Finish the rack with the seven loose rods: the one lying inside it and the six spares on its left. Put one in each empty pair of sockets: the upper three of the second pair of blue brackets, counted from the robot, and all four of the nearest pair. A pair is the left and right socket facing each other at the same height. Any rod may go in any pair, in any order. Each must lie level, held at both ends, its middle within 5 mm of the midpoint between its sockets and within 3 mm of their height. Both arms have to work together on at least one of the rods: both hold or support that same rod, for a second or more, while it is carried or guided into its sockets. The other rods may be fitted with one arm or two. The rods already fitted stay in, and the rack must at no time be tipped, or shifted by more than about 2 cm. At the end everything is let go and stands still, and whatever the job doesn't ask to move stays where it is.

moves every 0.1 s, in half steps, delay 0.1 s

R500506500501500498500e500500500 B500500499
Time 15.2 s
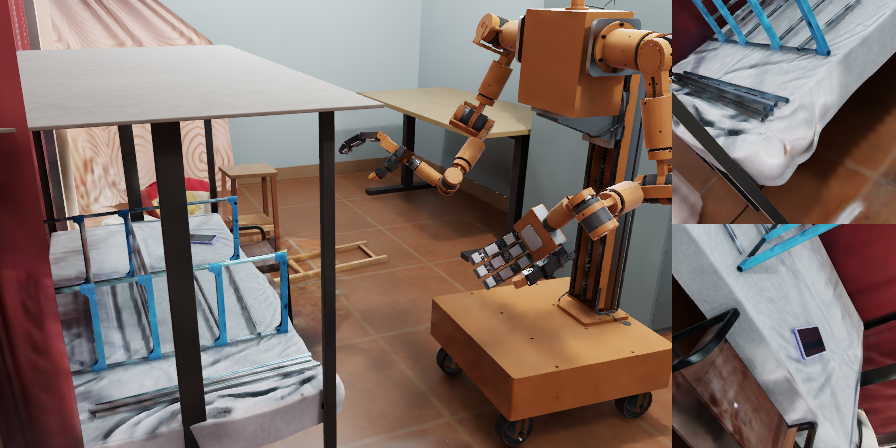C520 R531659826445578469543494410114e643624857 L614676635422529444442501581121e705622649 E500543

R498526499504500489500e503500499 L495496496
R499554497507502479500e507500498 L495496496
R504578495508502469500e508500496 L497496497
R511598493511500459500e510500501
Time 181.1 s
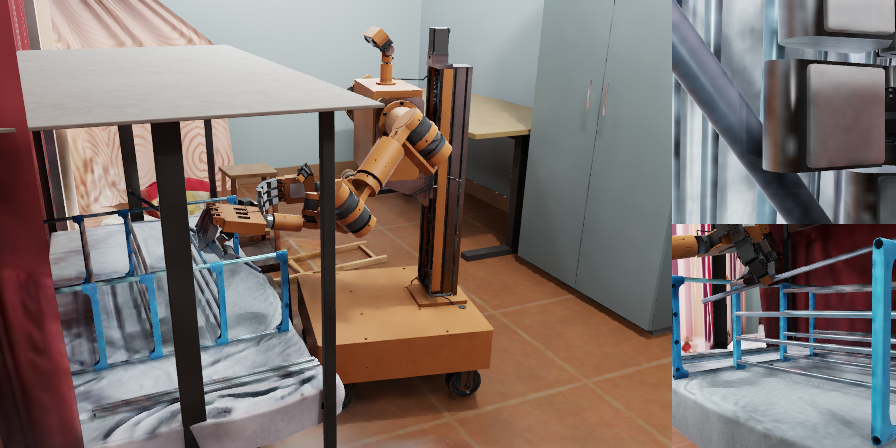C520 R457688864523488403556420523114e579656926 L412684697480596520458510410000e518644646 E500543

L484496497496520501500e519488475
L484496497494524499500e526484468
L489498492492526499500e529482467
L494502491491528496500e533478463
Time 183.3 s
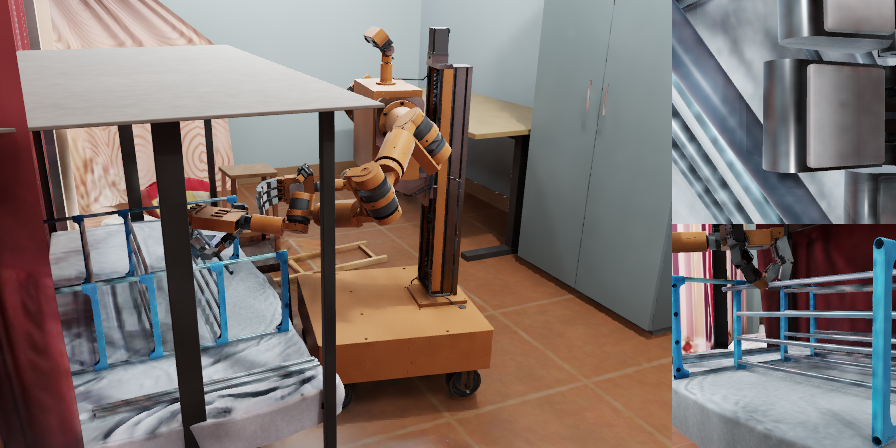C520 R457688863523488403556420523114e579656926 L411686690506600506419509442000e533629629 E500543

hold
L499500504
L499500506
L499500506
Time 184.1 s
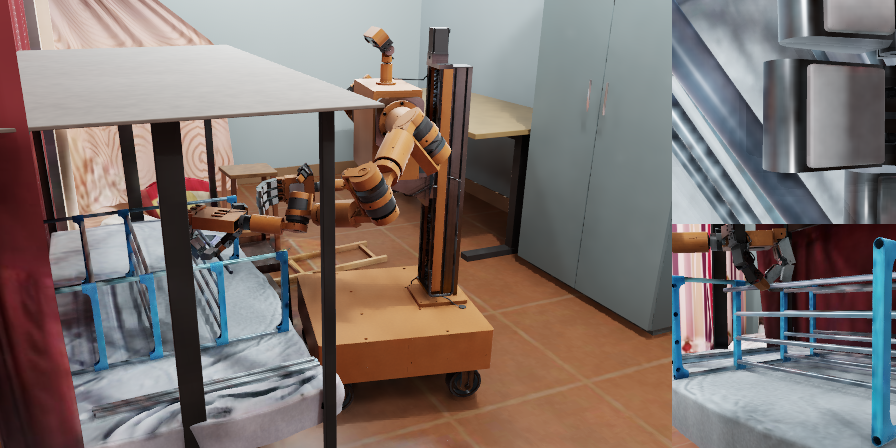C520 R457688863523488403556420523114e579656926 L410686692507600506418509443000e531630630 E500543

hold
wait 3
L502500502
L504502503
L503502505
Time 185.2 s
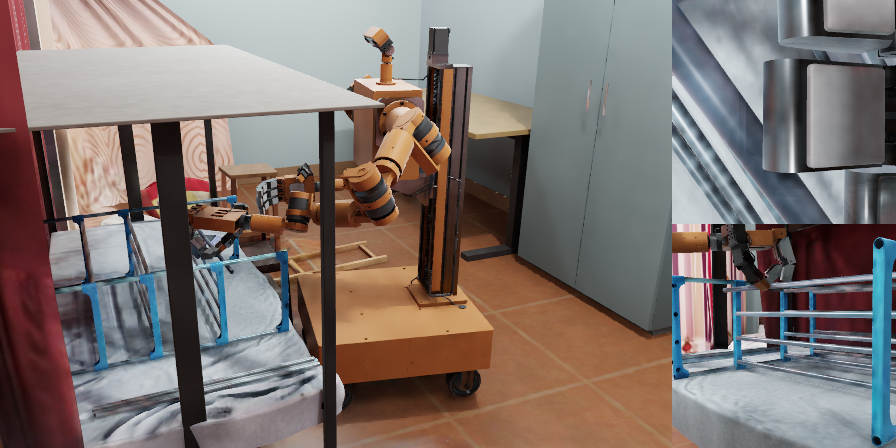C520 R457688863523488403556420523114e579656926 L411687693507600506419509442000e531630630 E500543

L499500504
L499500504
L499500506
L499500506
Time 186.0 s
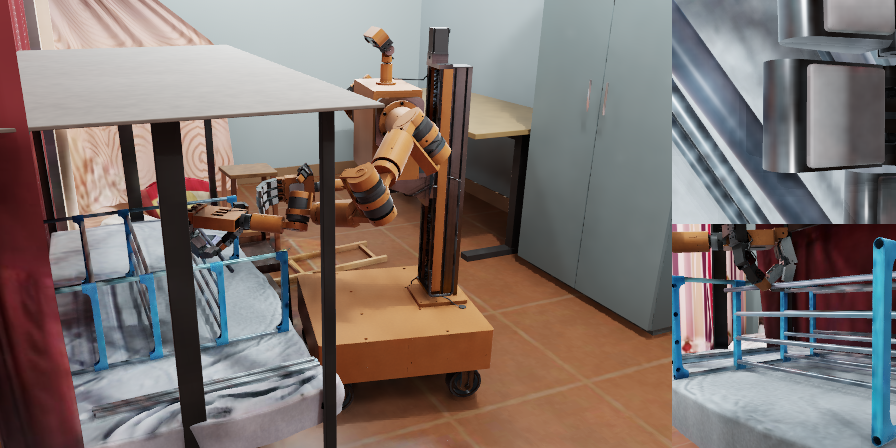C520 R457688863523488403556420523114e579656926 L410687696507600506418509443000e530630631 E500543

hold
hold
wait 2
L500500502
L499500504
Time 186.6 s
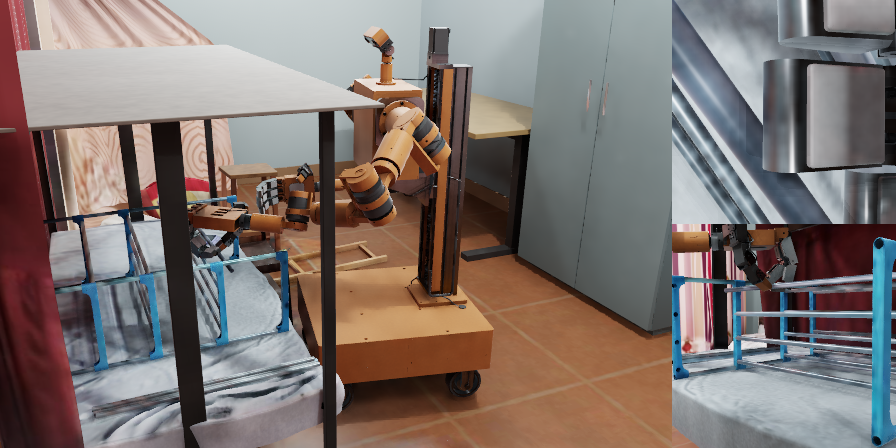C520 R457688863523488403556420523114e579656926 L410687696507600506418509443000e530630631 E500543

L499500504
L499500506
L499500506
L499500506
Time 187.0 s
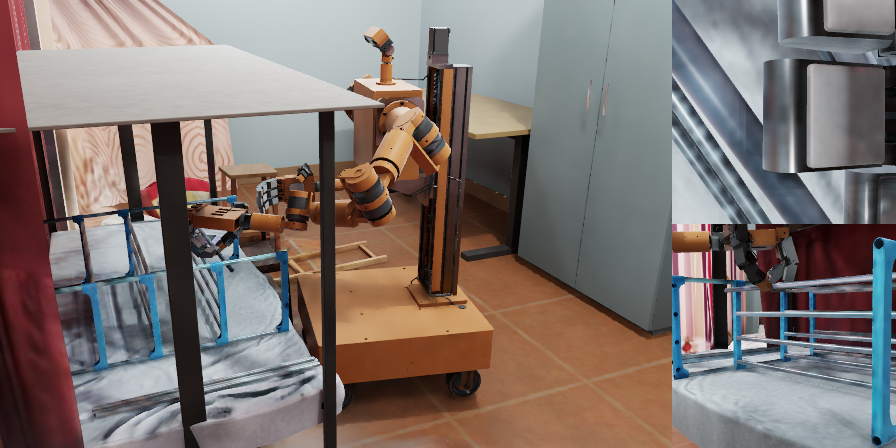C520 R457688863523488403556420523114e579656926 L410687697507600506418509443000e529631631 E500543

hold
hold
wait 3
L494498501498502500500
L489498502
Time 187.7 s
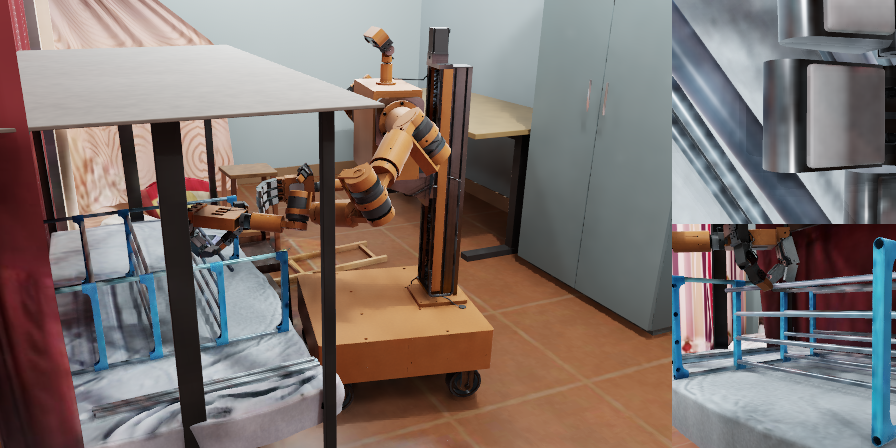C520 R457688863523488403556420523114e579656926 L410687697507600506418509443000e529631632 E500543

L489498504500502500500
L491496504500504498500
L491496502
L491496502
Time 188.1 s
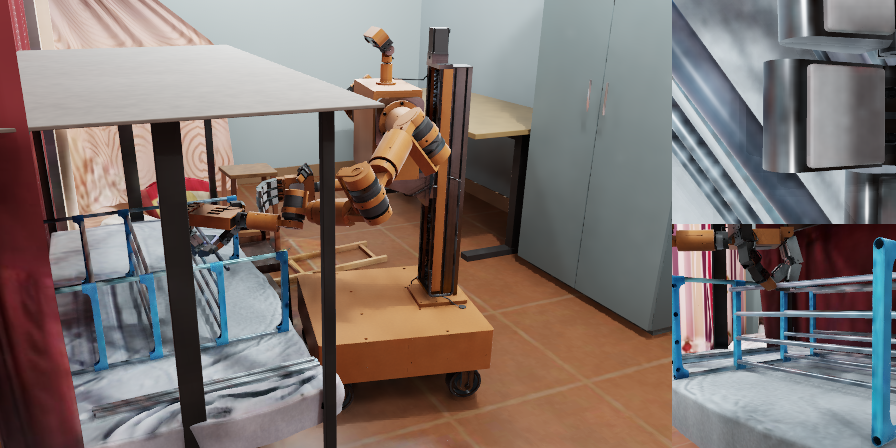C520 R457688863523488403556420523114e579656926 L408686698508600505417509444000e527630632 E500543

L493498503
L495500503498502500500
L496500501
L494500499
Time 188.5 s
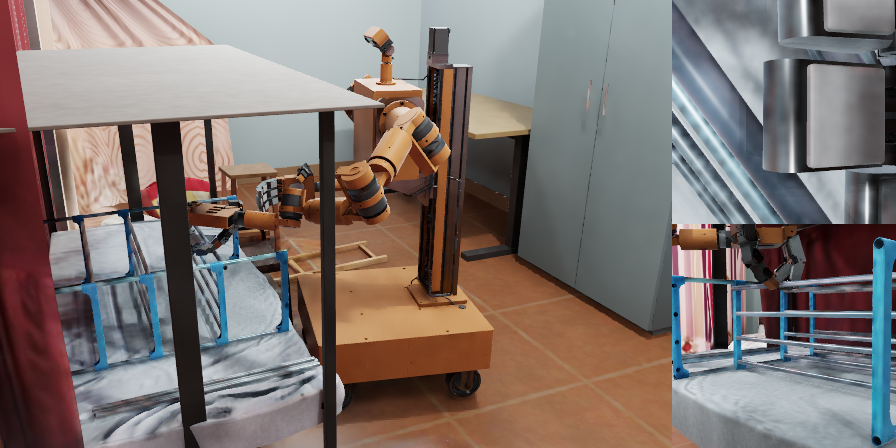C520 R457688863523488403556420523114e579656926 L406686698508600504417509445000e526630633 E500543

L494500497
L494500499500502500500
L496500499
L496500499
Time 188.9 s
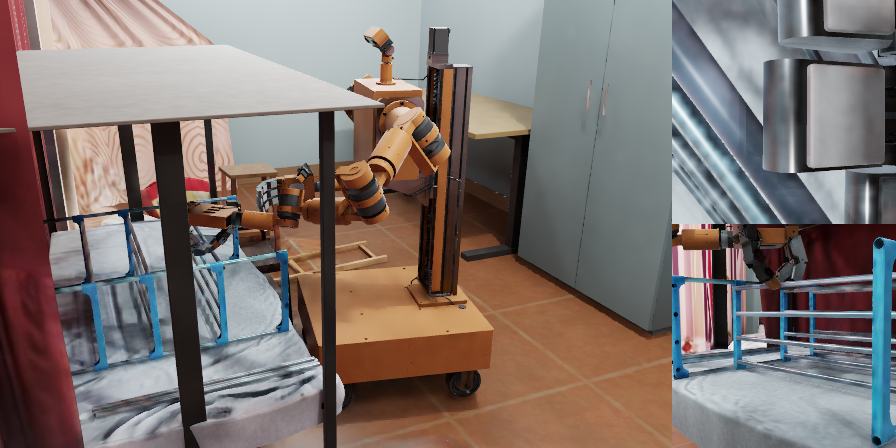C520 R457688863523488403556420523114e579656926 L405686698509600504417510446000e526630633 E500543

L494500499500502502500
L494500499
L496500497
L496500497
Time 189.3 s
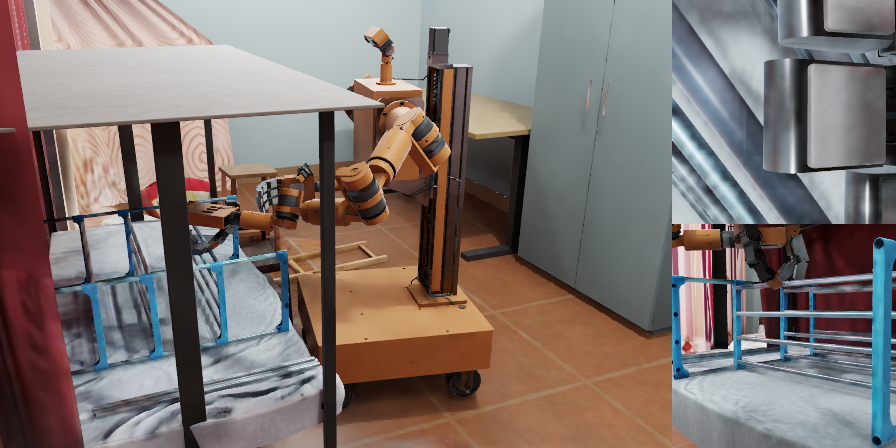C520 R457688863523488403556420523114e579656926 L404686698508600504416509447000e525631633 E500543

hold
L498500498500502500500
L498500498
L498500498
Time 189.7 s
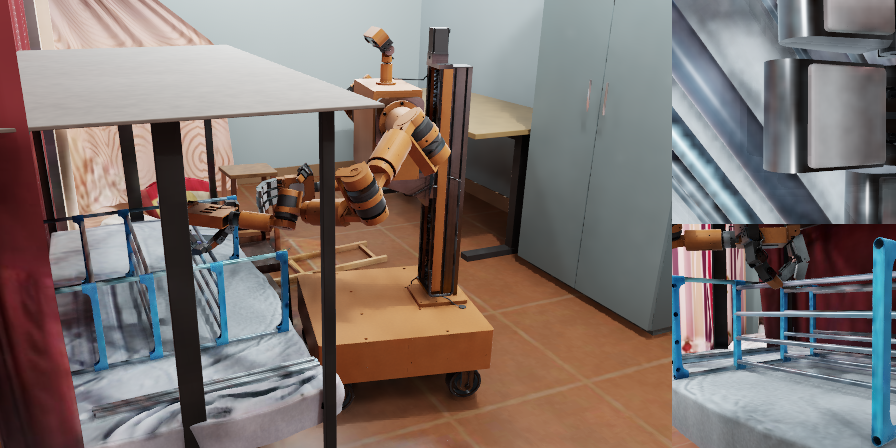C520 R457688863523488403556420523114e579656926 L404686698508600504415509447000e525631634 E500543

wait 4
L500500498
L501502496
L503502496
L503502496
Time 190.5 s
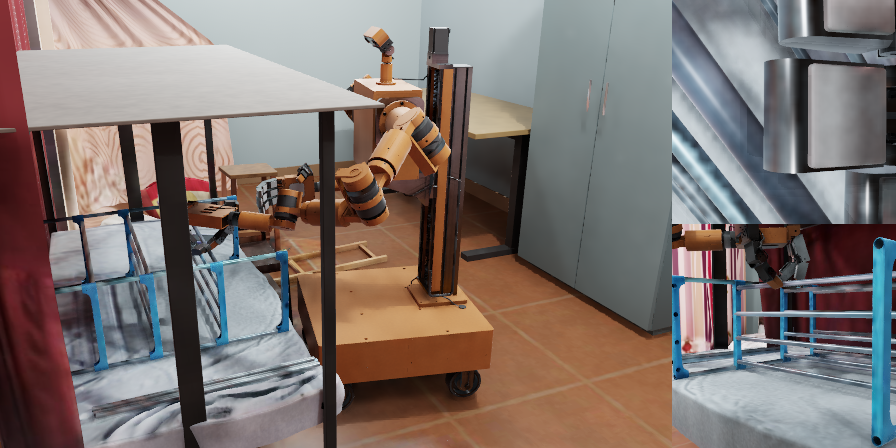C520 R457688863523488403556420523114e579656926 L403686698508600504415509448000e526631634 E500543

hold
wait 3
L500500498
L503500496
L503502496
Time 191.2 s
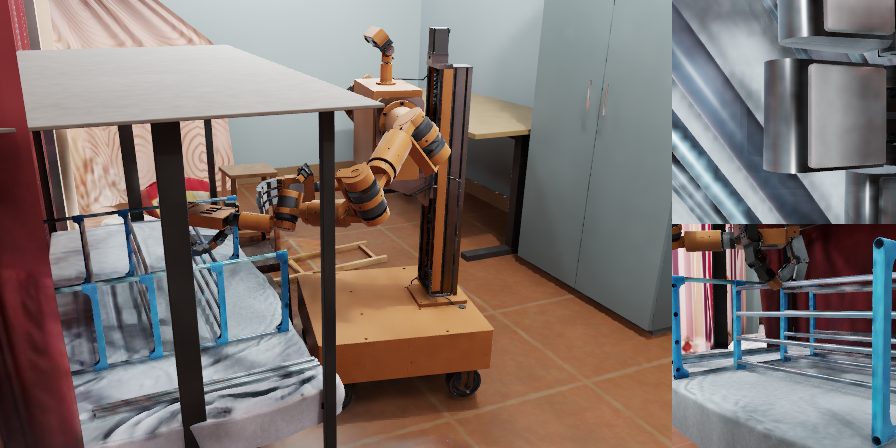C520 R457688863523488403556420523114e579656926 L404686697508600504415509448000e526631633 E500543

L501502496
L501500496
L503500494
L503502494
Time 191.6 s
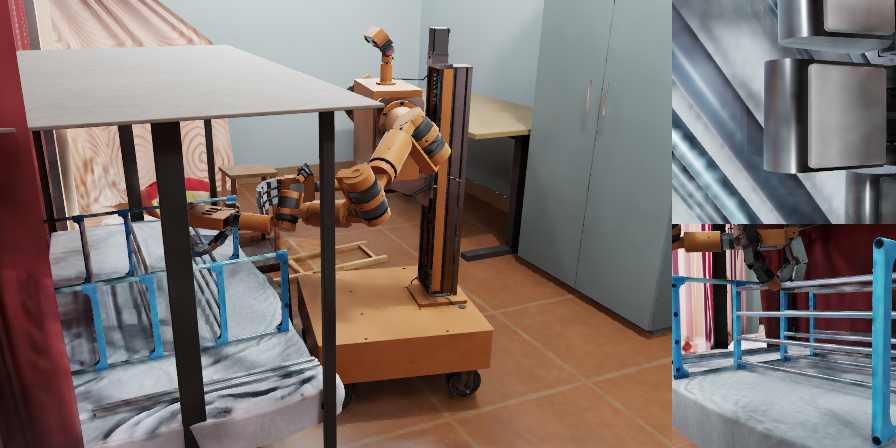C520 R457688863523488403556420523114e579656926 L404686696508600504415509448000e527631633 E500543

hold
hold
hold
hold
L500500500502500500514
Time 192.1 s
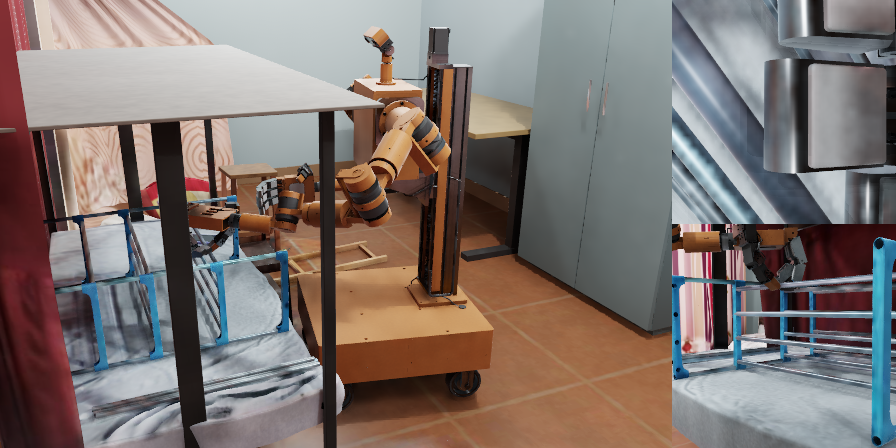C520 R457688863523488403556420523114e579656926 L404686696508600504415509448000e527631633 E500543

L500500500502500500508
hold
hold
hold
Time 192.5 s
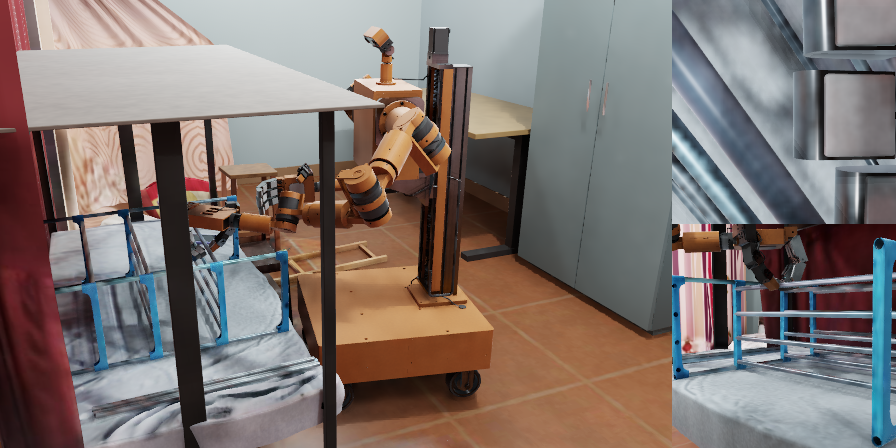C520 R457688863523488403556420523114e579656926 L404686696507600505415509448008e527632633 E500543

hold
hold
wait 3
L500500500500500500507
L500500500500500500507
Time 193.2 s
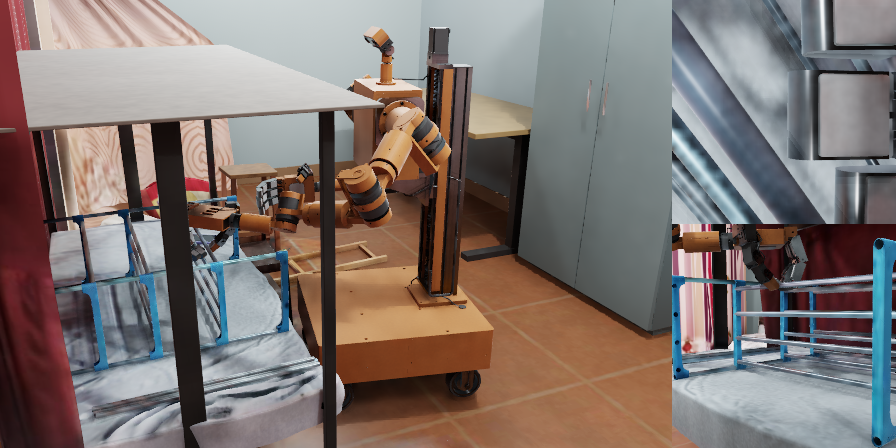C520 R457688863523488403556420523114e579656926 L404686696507600505415509448010e527632633 E500543

hold
hold
hold
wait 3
L500500500500500500507
